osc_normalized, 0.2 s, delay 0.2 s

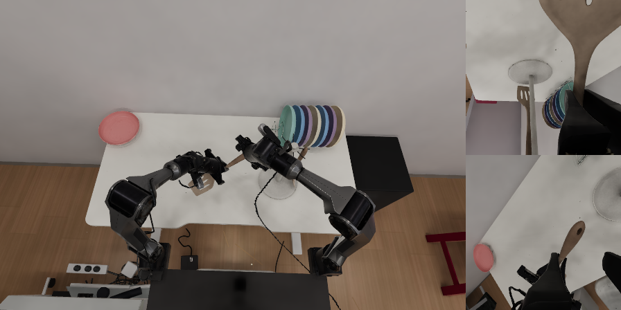R 315 -15 324, 42 17 -89, -60 -68 -42, 54. L 314 66 198, 30 -53 -79, 91 40 8, 13. Camera -113 41 1141, 46 -1 -89, 3 -100 2

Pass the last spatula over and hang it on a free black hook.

[0.006, 0.007, -0.002, 0.001, -0.002, -0.012, -0.10, -0.006, -0.010, 0.012, -0.011, 0.001, 0.006, 1.00]
